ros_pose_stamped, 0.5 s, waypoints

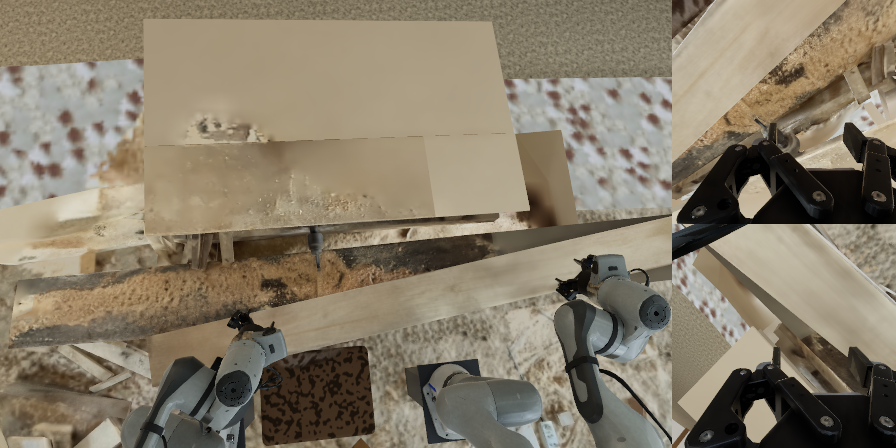R 307 -695 284, 36 -6 -93, -63 72 -29, 68. L 267 170 294, 41 -2 -91, 54 81 22, 67. Camera 222 -21 1489, 23 -3 -97, -11 -99 1
right_pose: {position: {x: 0.3073, y: -0.6952, z: 0.2844}, orientation: {x: -0.362, y: 0.913, z: -0.095, w: 0.160}}
right_gripper: {position: 0.0680}
left_pose: {position: {x: 0.2672, y: 0.1696, z: 0.2937}, orientation: {x: 0.304, y: 0.930, z: 0.054, w: 0.201}}
left_gripper: {position: 0.0674}

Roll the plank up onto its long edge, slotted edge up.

right_pose: {position: {x: 0.3019, y: -0.7435, z: 0.2635}, orientation: {x: -0.420, y: 0.889, z: -0.107, w: 0.146}}
right_gripper: {position: 0.0615}
left_pose: {position: {x: 0.2531, y: 0.1168, z: 0.2725}, orientation: {x: 0.353, y: 0.914, z: 0.063, w: 0.188}}
left_gripper: {position: 0.0609}
